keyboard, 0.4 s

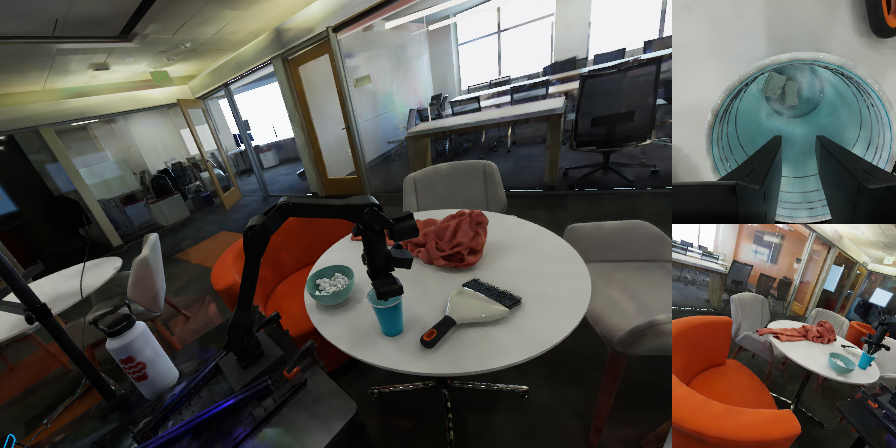R 7 472 595, -3 100 0, 11 0 -99, 18. Camera 589, -10 38 92, 97 25 0

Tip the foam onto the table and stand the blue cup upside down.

> a4 r18 l3 x1
